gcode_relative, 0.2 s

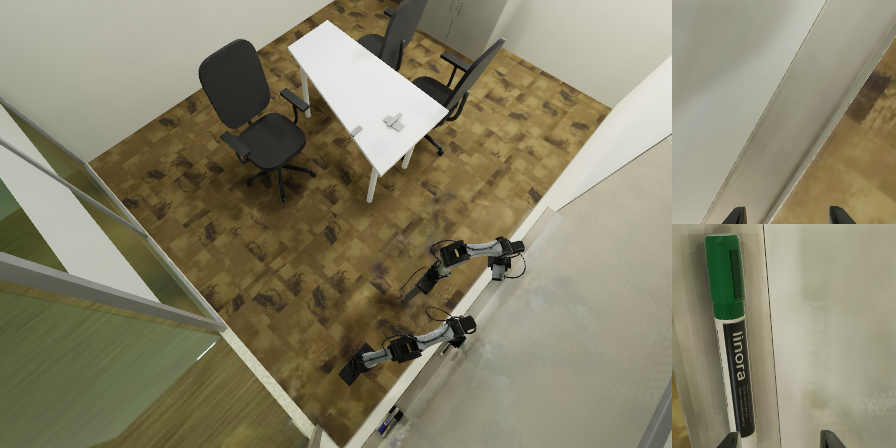R 265 81 99, 41 1 -91, 91 -4 40, 26. L 221 500 163, 47 -4 -88, -78 -49 -39, 27. Camera -92 -374 1735, -27 29 -92, 72 69 0

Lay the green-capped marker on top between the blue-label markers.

T1 G91 G1 X0.8 Y-1.7 Z-10.6 A-0.1 B0.0 C-0.1 S27.2
T2 G91 G1 X0.0 Y0.0 Z0.0 A0.0 B0.0 C0.0 S27.5
